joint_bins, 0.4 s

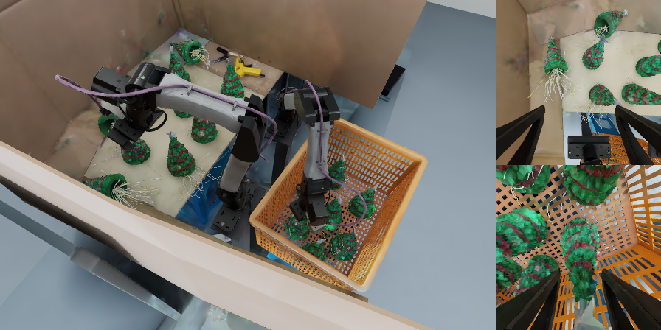R joints 126 133 71 -29 0 -19, -211 84 -97, 1 -2 -100, 57 82 -1, 52. L joints 14 76 90 -79 6 12, 278 258 301, 44 -1 -90, 1 -100 1, 90. Camera -235 586 968, 24 -48 -85, -89 -45 0

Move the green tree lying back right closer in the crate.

128 128 128 128 129 128 0 128 128 128 128 128 128 255
